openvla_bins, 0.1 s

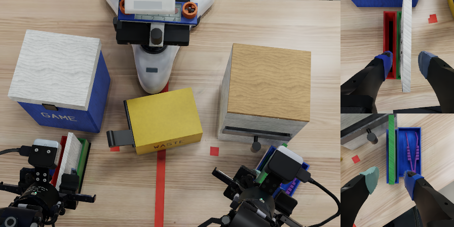R 167 121 746, 33 -19 92, 82 54 -19, 33. L -204 111 804, 9 -29 95, 99 14 -5, 34. Camera 903, 0 -33 -94

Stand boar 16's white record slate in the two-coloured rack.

128 128 128 128 128 128 87 128 128 121 127 128 128 86
